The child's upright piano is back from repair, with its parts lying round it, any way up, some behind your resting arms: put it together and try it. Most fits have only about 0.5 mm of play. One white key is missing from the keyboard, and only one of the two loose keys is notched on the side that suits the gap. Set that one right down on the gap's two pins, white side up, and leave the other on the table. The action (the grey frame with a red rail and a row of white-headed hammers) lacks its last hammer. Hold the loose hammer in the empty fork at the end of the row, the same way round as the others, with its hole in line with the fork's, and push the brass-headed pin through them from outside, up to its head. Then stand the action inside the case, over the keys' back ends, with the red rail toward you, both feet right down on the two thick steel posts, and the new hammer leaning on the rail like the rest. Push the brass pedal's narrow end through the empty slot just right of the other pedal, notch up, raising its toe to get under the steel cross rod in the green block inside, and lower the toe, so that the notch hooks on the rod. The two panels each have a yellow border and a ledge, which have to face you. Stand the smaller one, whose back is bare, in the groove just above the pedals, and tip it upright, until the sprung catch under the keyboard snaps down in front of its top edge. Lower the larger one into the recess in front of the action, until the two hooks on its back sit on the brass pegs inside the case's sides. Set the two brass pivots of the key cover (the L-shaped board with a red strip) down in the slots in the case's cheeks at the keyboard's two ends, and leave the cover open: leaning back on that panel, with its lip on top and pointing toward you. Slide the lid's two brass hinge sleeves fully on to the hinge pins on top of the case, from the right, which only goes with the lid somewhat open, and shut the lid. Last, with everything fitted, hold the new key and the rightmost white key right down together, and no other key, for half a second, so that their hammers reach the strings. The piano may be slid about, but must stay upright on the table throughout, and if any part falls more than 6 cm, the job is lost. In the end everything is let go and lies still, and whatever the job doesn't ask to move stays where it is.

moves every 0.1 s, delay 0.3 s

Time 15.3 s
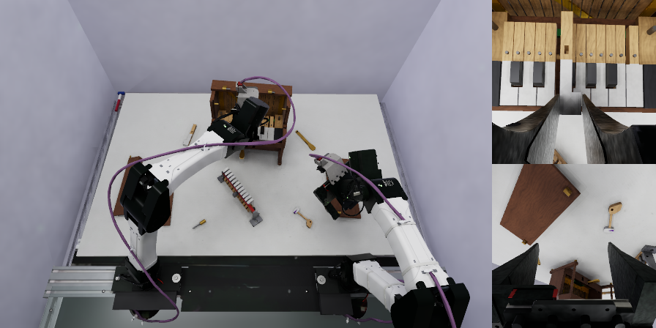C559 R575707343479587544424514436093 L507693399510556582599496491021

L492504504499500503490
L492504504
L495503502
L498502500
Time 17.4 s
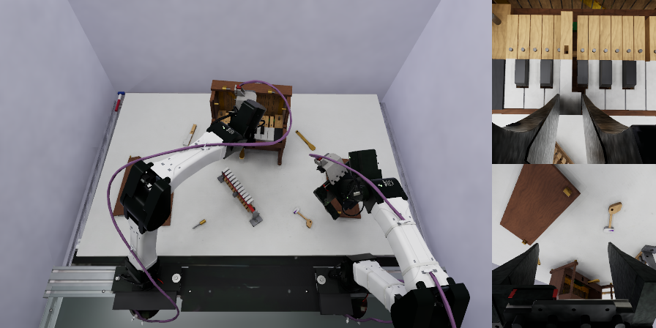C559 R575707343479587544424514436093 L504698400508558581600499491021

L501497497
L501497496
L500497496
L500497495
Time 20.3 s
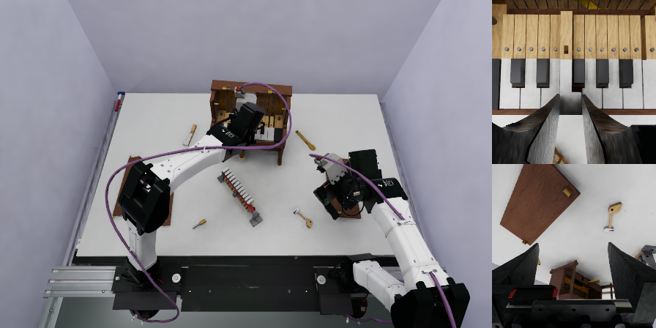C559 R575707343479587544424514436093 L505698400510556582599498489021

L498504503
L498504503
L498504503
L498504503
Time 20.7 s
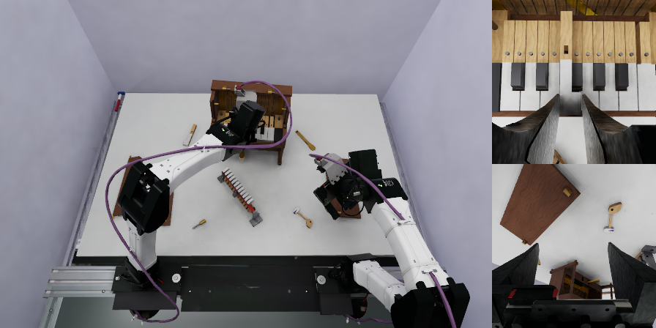C559 R575707343479587544424514436093 L506696400510555583599497489021

L499504503
L500504502
L500504502
L501504501
L500504501
L500504501
L500504501
L500503500
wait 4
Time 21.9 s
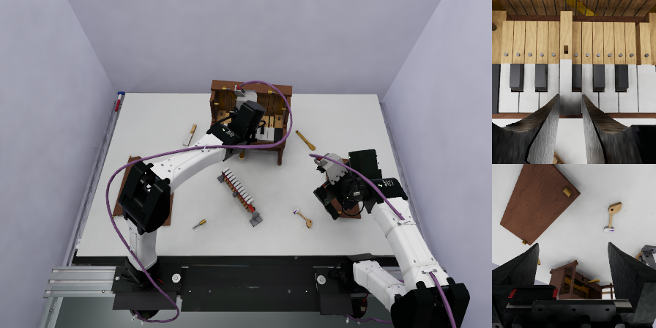C559 R575707343479587544424514436093 L506697400510555583599497489021

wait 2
L499502500
L499503500499499501490
L498504499
L498504499
L498504498
L498503498
L498503498
L498503498
L498503498
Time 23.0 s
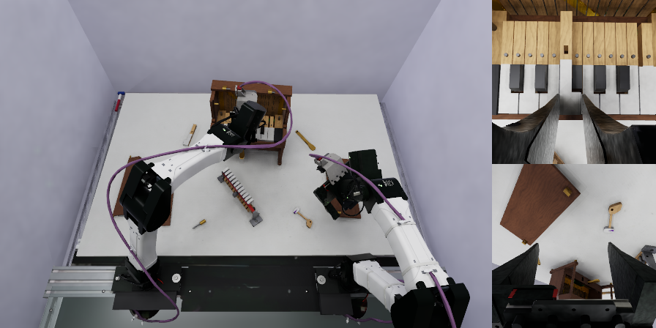C559 R575707343479587544424514436093 L506697401509555583599498490021

L499503498
L498503498
L498503498
L498503498
L499503498
L499503498
L499502498
L498501498
L499501499
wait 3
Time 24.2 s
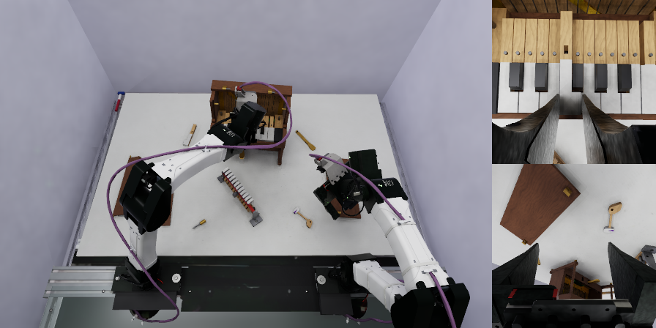C559 R575707343479587544424514436093 L505698400509556583600498490021

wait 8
L501499499
L502499498500501500490
L501499499
L498500501
L497500502
L498501501
L501501499
L503501498
L503502498
L503502498
L500503500
L498503502
L497503502
L498504501
L501504499
L503504498
L503504498
L502504499
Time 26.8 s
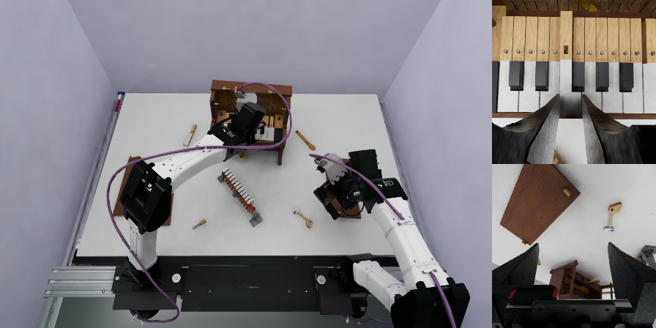C559 R575707343479587544424514436093 L505699400509556582600498490021

L501504500
L500504500
L501504500
L501504500
L501503500
L500503500
L500502500
hold
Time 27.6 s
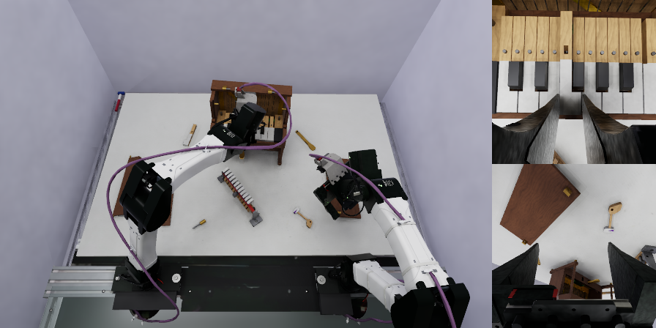C559 R575707343479587544424514436093 L505699400509556582600498490021

hold
hold
hold
hold
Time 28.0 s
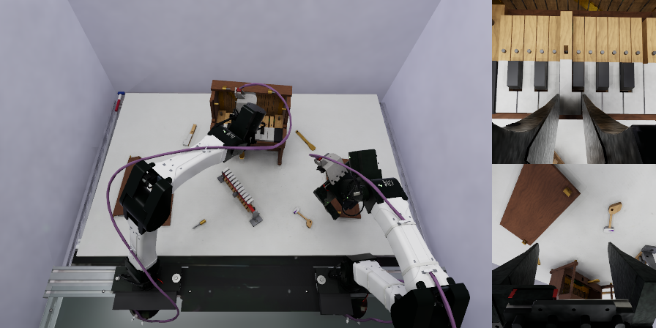C559 R575707343479587544424514436093 L505699400509556582600498490021

hold
hold
hold
L500501499499501500514
L500501499499501500510
L501501499499501500509
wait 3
L499499500
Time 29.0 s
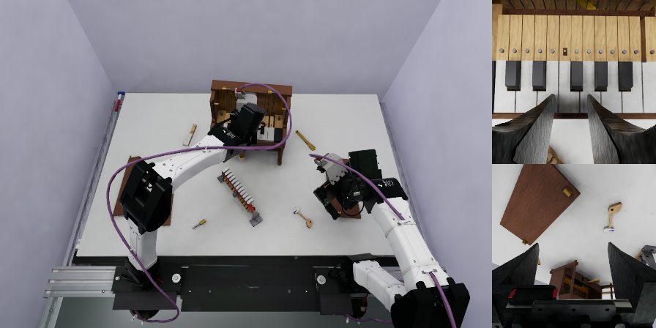C559 R575707343479587544424514436093 L506700400510556582599498490031

L499498500
L500492499
L500488497
L500479495
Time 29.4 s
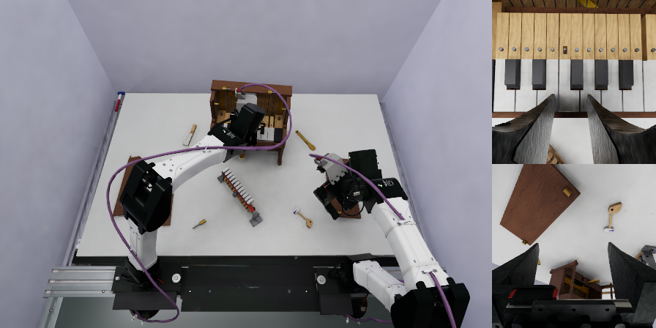C559 R575707343479587544424514436093 L506700400510557582599498489031

L499471494
L499466493
L500463493503499497500
L501465494504499497500
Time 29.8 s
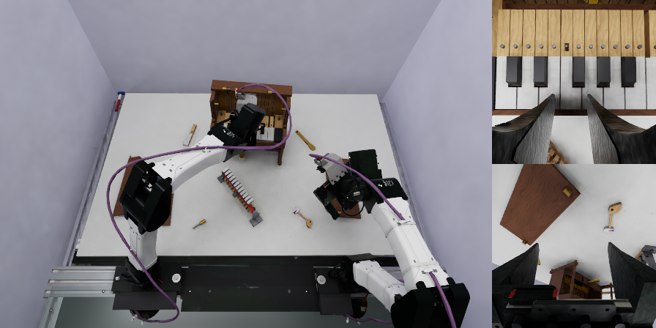C559 R575707343479587544424514436093 L505700399509558581599499489031

L502467494504499496500
L503468496505499496500
L503469496505499495500
L504469497506499495500
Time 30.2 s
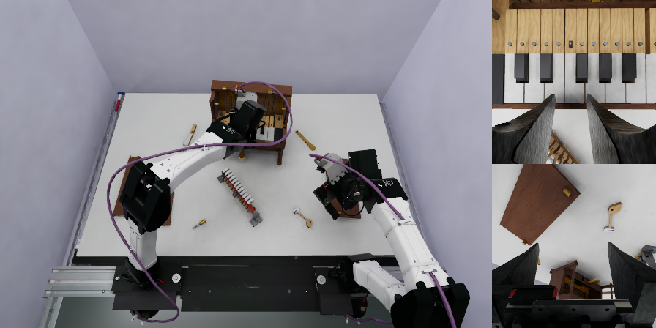C559 R575707343479587544424514436093 L504698398508560579599501489031

L504469498506499495500
L504469498506499495500
L504470499506499495500
L502478500505499496500
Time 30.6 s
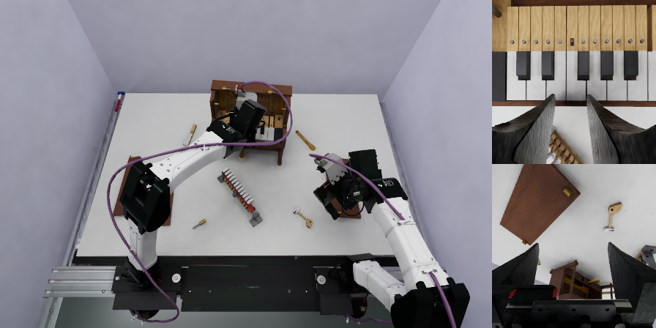C559 R575707343479587544424514436093 L504697398508561579599502489031

L499491501502498498500
L499503501
L500508502
L501508501
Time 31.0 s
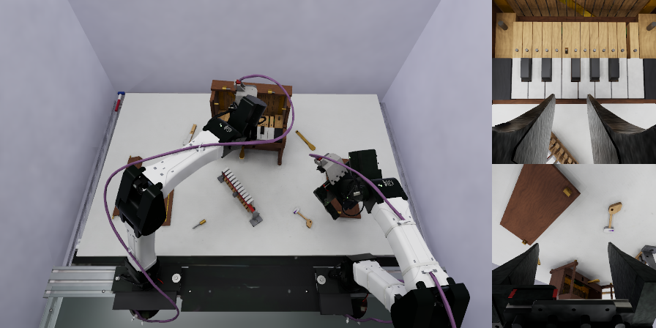C559 R575707343479587544424514436093 L505688397511556582599497489031

L501508501
L501508501
L501508501
L501508501
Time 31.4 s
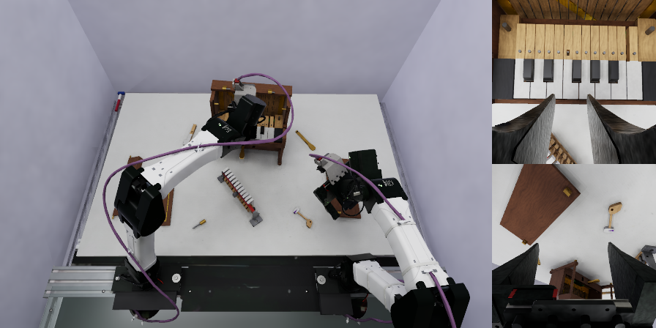C559 R575707343479587544424514436093 L505688397510555583599497490031

L501508501
L501507501
L500504500
hold
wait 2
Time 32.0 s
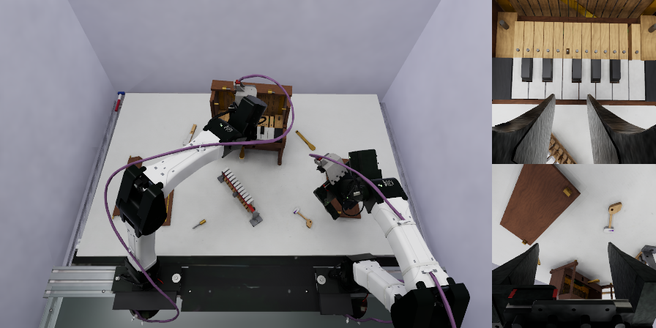C559 R575707343479587544424514436093 L505690397509556582600498490031

hold
L498499500500501500506
L497499500500501500506
L495501496499503501505
L493503491498504502500
L488507482495508503500
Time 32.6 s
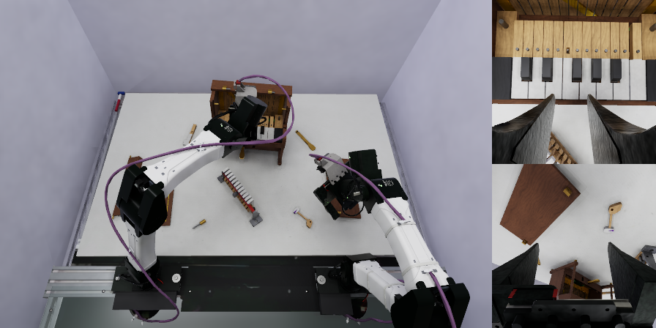C559 R575707343479587544424514436093 L505690397509557582600498490033

L483510474493511505500
L478509465491515506500
L476506460490517506500
L480504466492515505500
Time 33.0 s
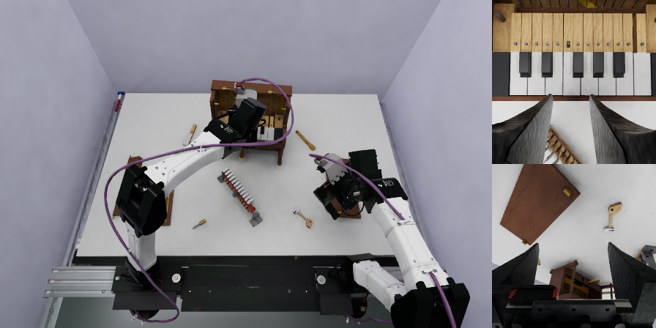C559 R575707343479587544424514436093 L504693395510560580599499488036

L479508466491515506500
L478514464490517507500
L478516464489516507500
L476517461489517507500
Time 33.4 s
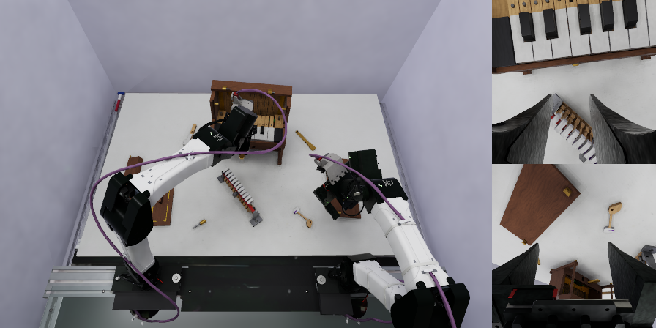C559 R575707343479587544424514436093 L500695385516567573597502476036

L476516460489517507500
L478516462489516506500
L477520461489517507500
L477523462489517507500
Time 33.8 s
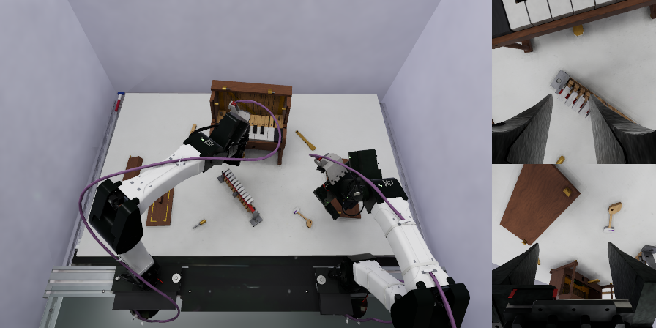C559 R575707343479587544424514436093 L495699376521574564593505464036

L477527461489517507500
L477529460488517507500
L478529461489517506500
L478531461488517506500
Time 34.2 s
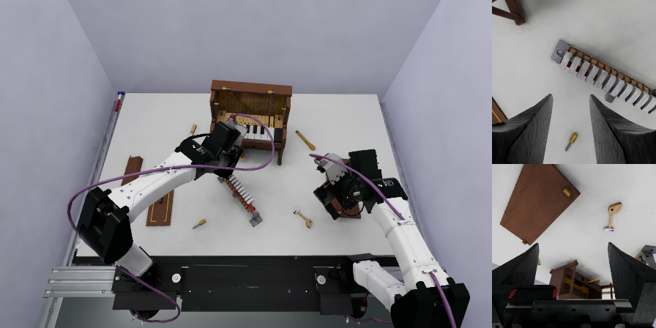C559 R575707343479587544424514436093 L489705366523582553587507451036

L477532460488517506500
L478531460488517505500
L478531460489517505500
L484521470492513503500
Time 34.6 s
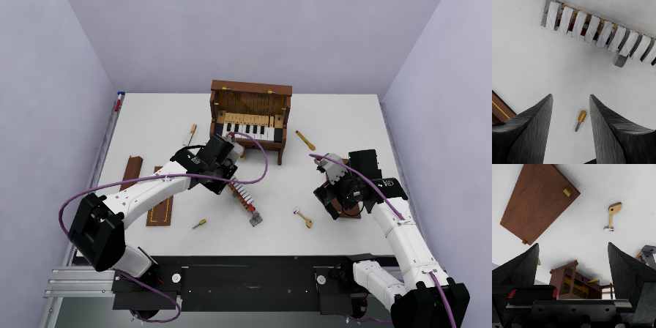C559 R575707343479587544424514436093 L483714356523588541579507440036

L486519473492512502500
L488517476493512502500
L487519473492512502500
L488518475493511502500
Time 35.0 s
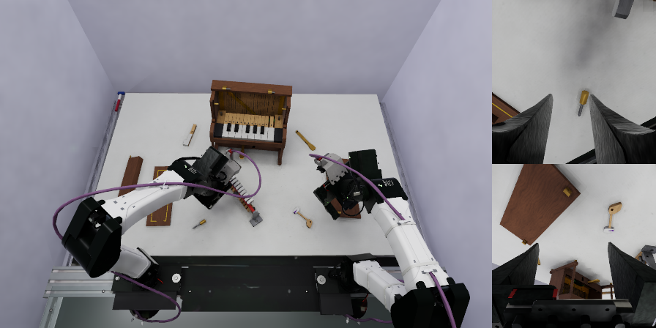C559 R575707343479587544424514436093 L478722347522593530571506430036

L491513479494509501500
L492511481495508500500
L492509483495507500500
L492510483495506500500
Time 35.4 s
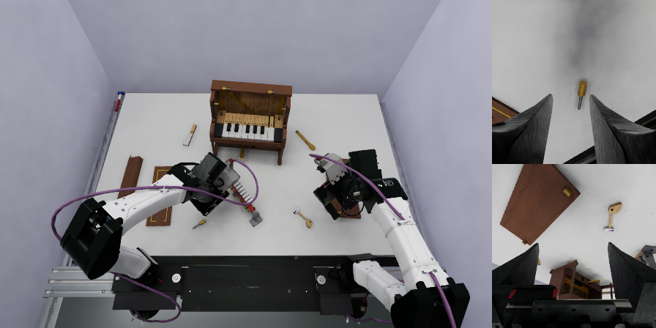C559 R575707343479587544424514436093 L475726342521595524566504425036

L493509483495506500500
L492510483495506500500
L494508485495506499500
L495507486496505499500
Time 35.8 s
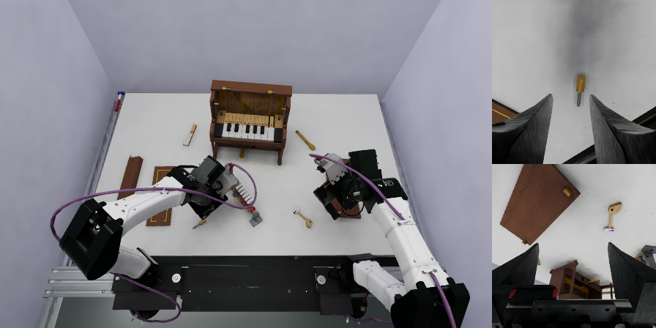C559 R575707343479587544424514436093 L473728340520596521563504422036

L495506487496505499500
L495506487496504499500
L496505488497504499500
L496504489497504499500
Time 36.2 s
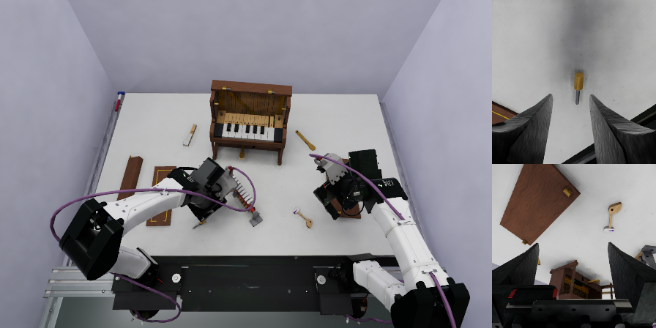C559 R575707343479587544424514436093 L472730338520596519561503421036

L496503489497503499500
L497503489497503498500
L497503489497503498500
L497503491497503499500
L498502495498502499500
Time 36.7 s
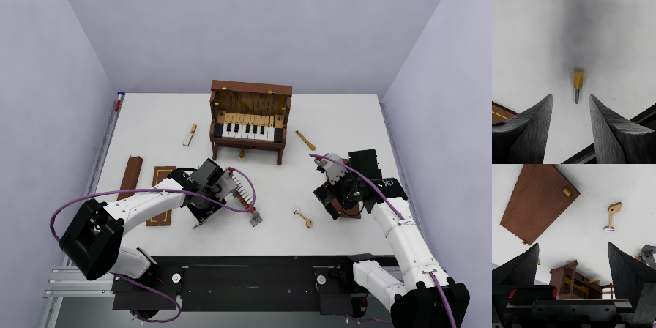C559 R575707343479587544424514436093 L472730338519596518561502420036

L499502497
L498501498
hold
hold
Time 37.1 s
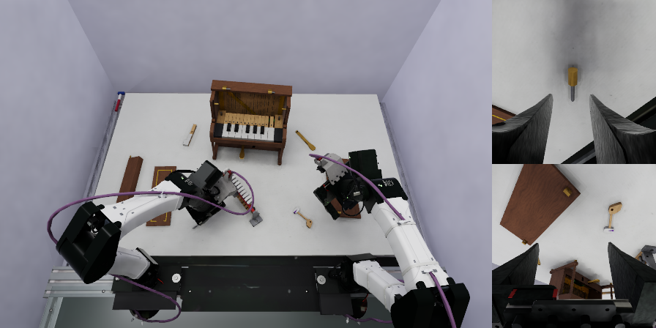C559 R575707343479587544424514436093 L472730336522596516558500419036

hold
hold
hold
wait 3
L500501501
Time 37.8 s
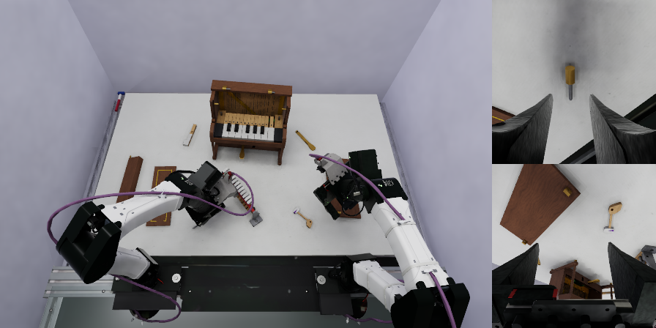C559 R575707343479587544424514436093 L472731335522597514558499418036

L501502501
L501507502
L501511503
L501517504500499501500
L502519505
L503519506
L503518506
L504516506
L504515506
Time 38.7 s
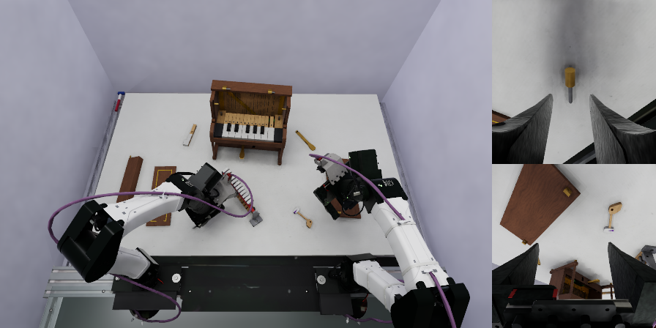C559 R575707343479587544424514436093 L471734334521597514558499419036

L503514506
L502514505
L502512505
L502512504
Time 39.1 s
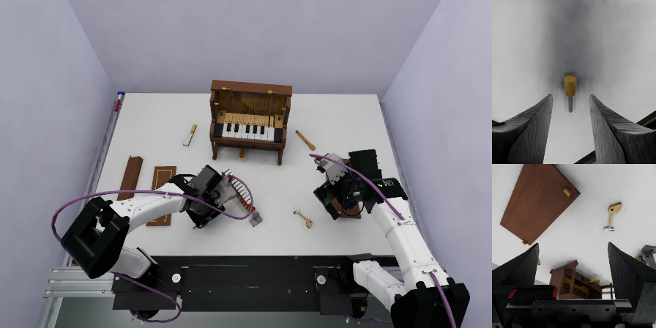C559 R575707343479587544424514436093 L471737335521597514558499419036

L502510504
L502510504
L501508503
L501508503
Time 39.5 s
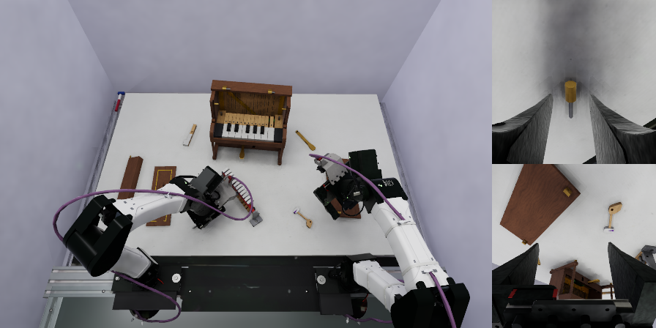C559 R575707343479587544424514436093 L471738335521597514558499419036

L500508502
L501507502
L500506502
L500503502
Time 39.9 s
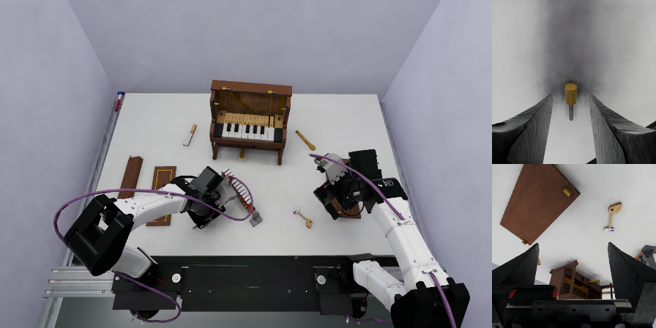C559 R575707343479587544424514436093 L472739335521597514558499419036

L500501502
L500501502
L500501502501499500464
L500501502501499500464
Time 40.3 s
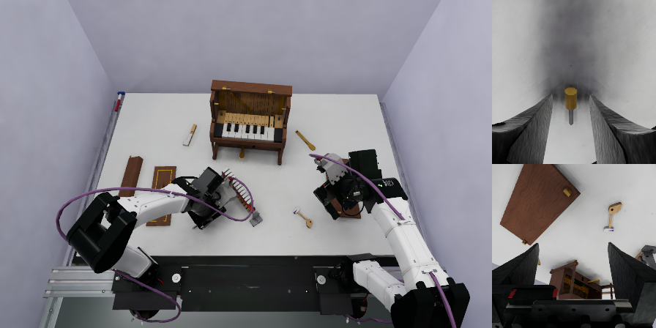C559 R575707343479587544424514436093 L472740335521597514558499419036

L500501502501499500476
L499501502501499501490
L499501502501499501490
L500501501501499501490
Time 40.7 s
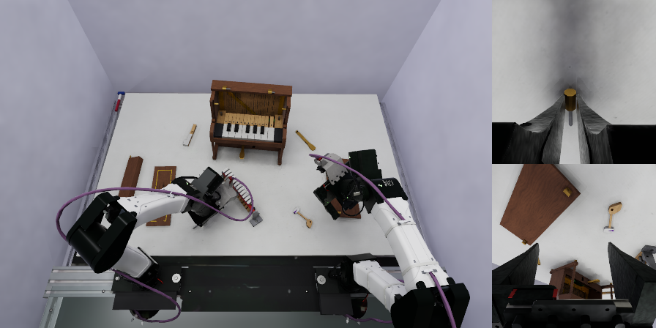C559 R575707343479587544424514436093 L472740335522597514558498419010

L500500501
L500499501
L499493502
L499487502
L499478501501500500490
L500468500501502500490
L502465499501507499490
L504465498501511499490
L502475495500518500490
L501482492499523500490
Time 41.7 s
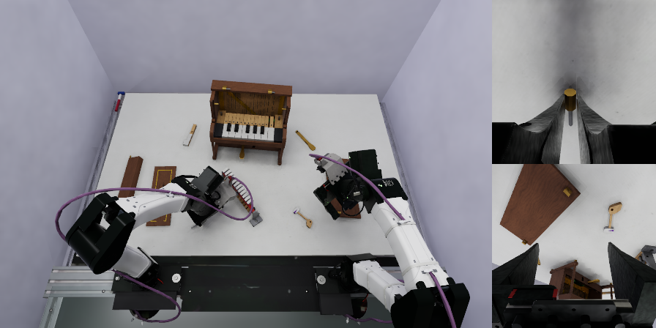C559 R575707343479587544424514436093 L471738336520597514558500419010

L502486490499527500490
L504485490499530498490
L506485491499531498490
L507484491499532497490
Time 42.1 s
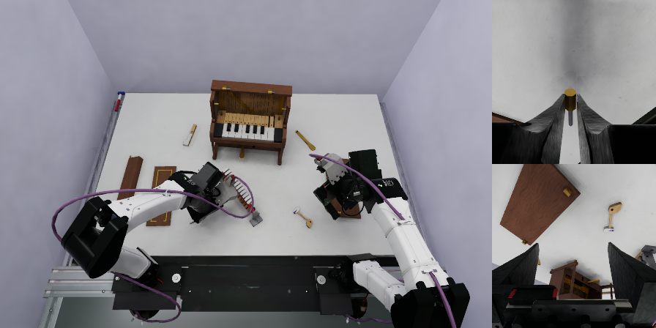C559 R575707343479587544424514436093 L471734336520597512548501412010

L508484491500532497490
L508484491499532496490
L508485490499532497490
L509484490499533496490
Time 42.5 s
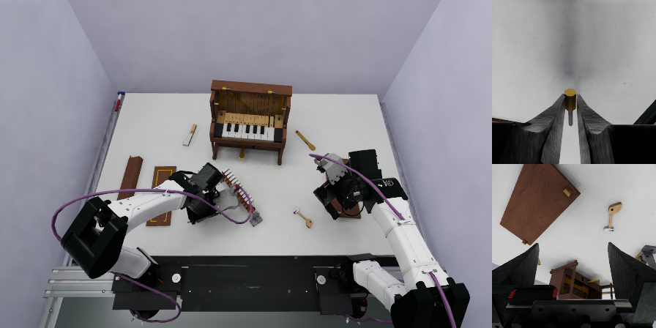C559 R575707343479587544424514436093 L470734335521598506524501403010

L509484489499533496490
L509485488499533497490
L508485488498531497490
L508485489498529497490
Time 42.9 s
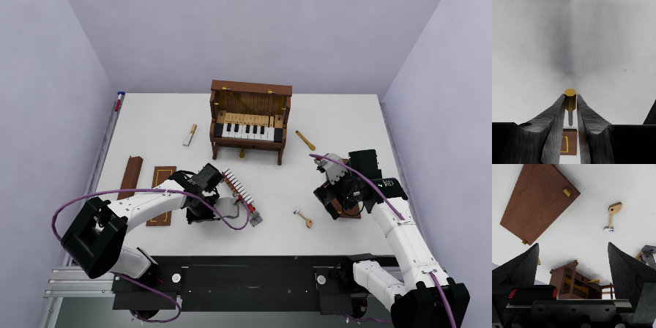C559 R575707343479587544424514436093 L470733334521598500498500400010

L508489490498524497490
L508494490498520497490
L507502490497515497490
L506508490496510497490
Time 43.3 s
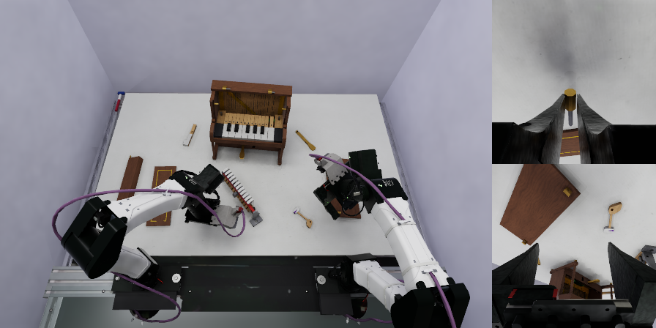C559 R575707343479587544424514436093 L471733333520598495473500404010

L505508489496507497490
L504511489496505498490
L505509492496504497490
L506509493496503497490
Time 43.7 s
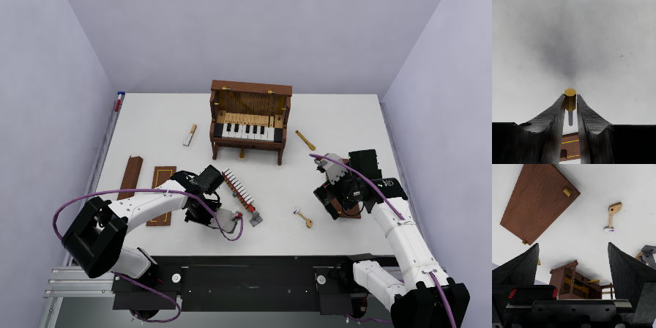C559 R575707343479587544424514436093 L471734333520598494463502407010

L506509492496503497490
L505508492496503497490
L505505492497503497490
L505504492496503498490
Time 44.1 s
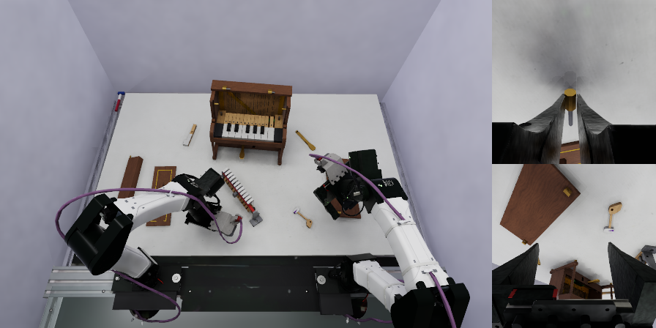C559 R575707343479587544424514436093 L471737333520598493461501408010

L505504492496502498490
L505504492496502498490
L504502492496502498490
L504501491496502498490
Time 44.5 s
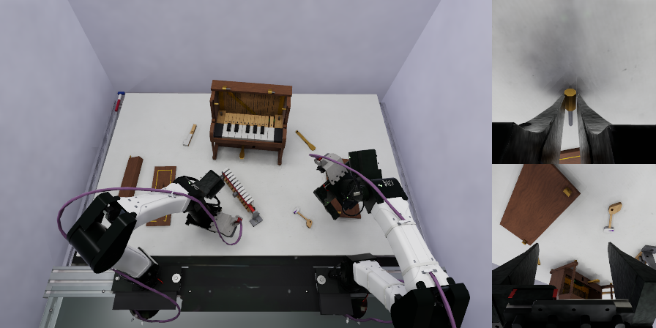C559 R575707343479587544424514436093 L471740333520598493461501408010

L504501491496502498490
L504501491496502498490
L504500491496502498490
L504501491496502498490
L504501491496502498490
L504501491496502498490
L504500491496502498490
R499501500500500500460 L504500491496502498527
R498502500499500500460 L504501491496502498527
R496505499497499499460 L504499491496502498525
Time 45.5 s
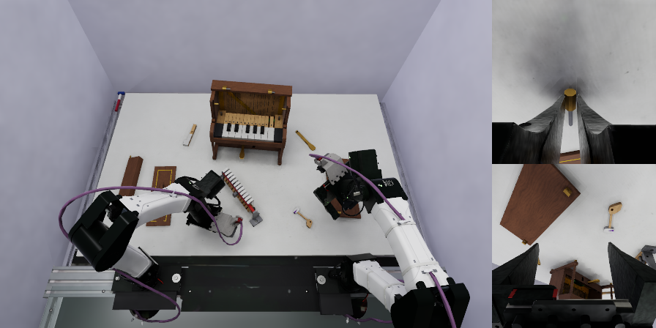C559 R575707343479587544424514436093 L471740333520598493461501408010

R494508499496499498480 L500499485493502499500
R489514498492499496485 L498494483492502500500
R485519497490499494494 L497489484493502500500
R480525497487499492500 L496479485493502500500
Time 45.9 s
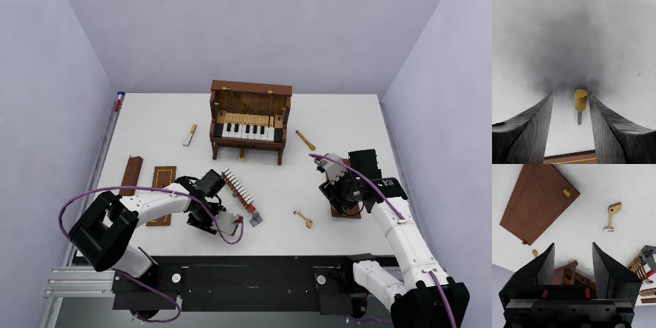C559 R574708343479588543425514435045 L473740336522598496461505408036

R478528498485499490500 L496469488494502500500
R475530499484499489500 L502459493495503496500
R473530501485499489500 L507455496496504494500
R481518504491501492500 L505466493495503494500
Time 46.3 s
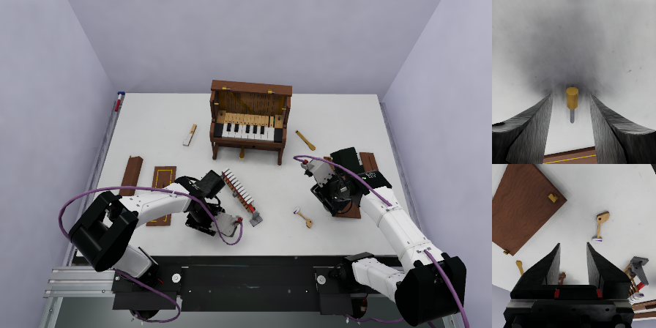C559 R569715341482594530429509430035 L471740334519598493461501408036

R482516504492501493500 L511469490493505491500
R482515504492501493500 L519470489492506488500
R481515503492500493500 L531463493491508482500
R483515500492499494500 L540458496491510477500
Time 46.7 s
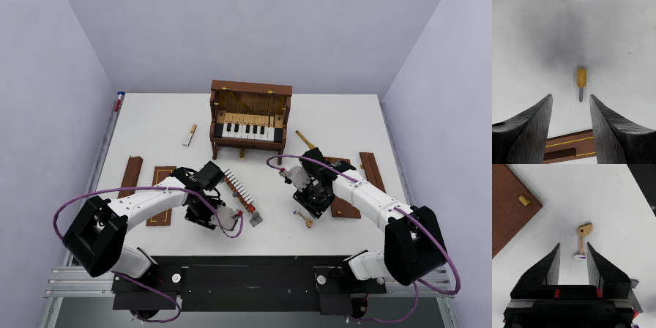C559 R561725339491599510434502425034 L473731335522597493460503409036

R492507500496501496500 L531468493491508481500
R495500502499501497500 L532471491490509481500
R497498502 L533471489488510481500
R498498501 L530472490490509483500
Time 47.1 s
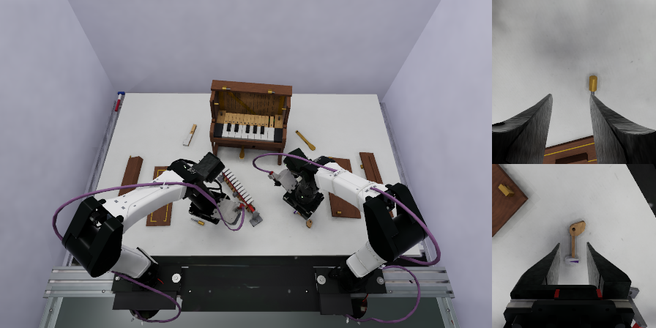C559 R556731339497600501435498424034 L480723337535593490456507411036

L534467493490509480500
L536465491490510478500
L531469491490508481500
L533467491490509480500
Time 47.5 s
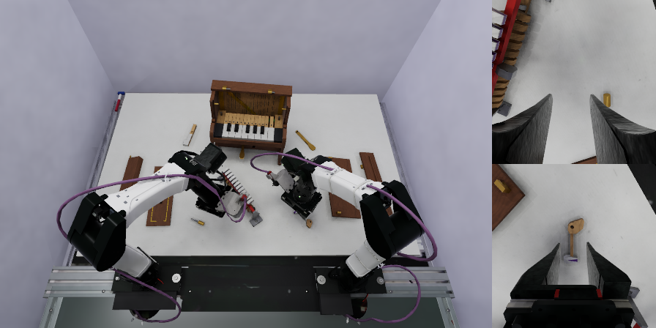C559 R555731339497600500435498424034 L488718338547586483452509413036

L532467490490509480500
L531467491491508481500
L529468491491508482500
L525470490492507483500
